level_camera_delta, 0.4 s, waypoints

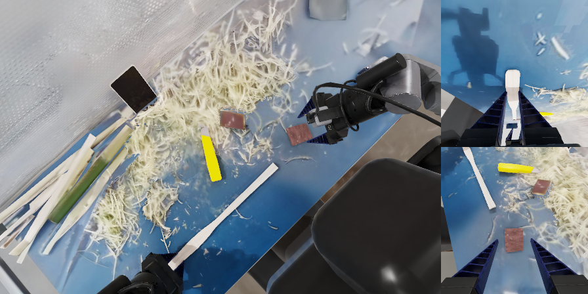R 225 920 213, -59 79 -19, -31 0 95, 72. L -124 962 -141, 27 93 26, -68 -1 73, 26. Camera 979, -1 98 17, 100 1 0

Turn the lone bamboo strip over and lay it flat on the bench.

R500500500500500500501 L502503500500500500474
